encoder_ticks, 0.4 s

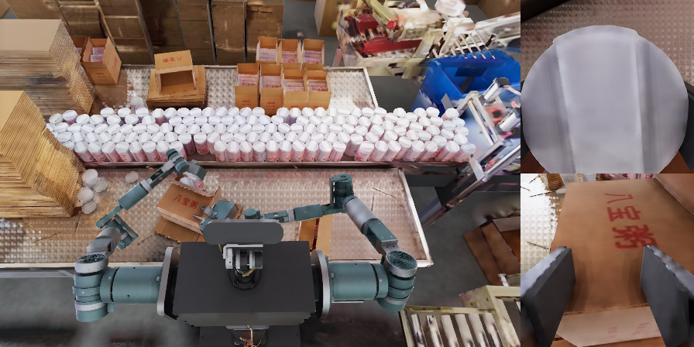R joints -31 98 -9 -86 1 40 68, 364 202 165, 45 79 -41, 87 -50 0, 40. L joints -125 -74 140 -93 -30 89 -26, 576 250 122, 26 -13 -96, -41 -91 1, 62. Camera -179 -14 1314, 54 -3 -84, -2 -100 2
1698,3166,1951,1075,2061,2507,2827,40,625,1210,3644,985,1701,3056,1747,62

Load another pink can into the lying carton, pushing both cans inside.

1703,3171,1949,1077,2083,2518,2822,40,650,1238,3643,931,1702,3071,1732,21
